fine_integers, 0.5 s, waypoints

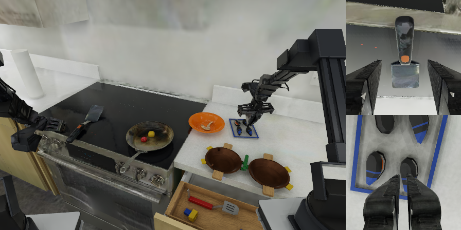R 544 -389 55, 27 1 -96, 5 -100 1, 7. L 519 421 87, 56 -16 -81, 28 96 1, 53. Camera -186 16 596, 84 -6 -54, -8 -100 0
54401,-38865,5473,-31098,-854,-4234,719,51876,42074,8683,3615,24978,-1036,5288

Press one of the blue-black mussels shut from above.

54146,-39257,1886,-31071,-721,-4115,720,51849,42069,8674,3624,24997,-1051,5434
